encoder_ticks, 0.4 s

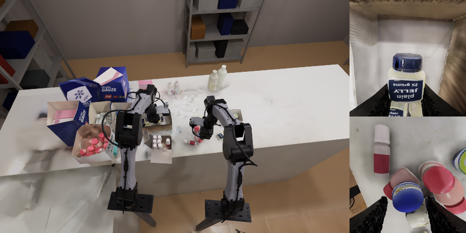R joints 13 121 95 -67 -13 -72, 374 -108 50, -9 20 -97, 99 -9 -11, 56. L joints -5 129 106 -61 9 68, 456 170 40, 8 -16 -98, -96 -29 -3, 38. Camera -150 14 967, 57 4 -82, 8 -100 1
2193,3425,3131,1291,1905,1225,56,1995,3518,3259,1349,2145,2821,38

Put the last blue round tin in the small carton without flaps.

2197,3450,3149,1278,1906,1224,33,1996,3549,3278,1346,2144,2822,53
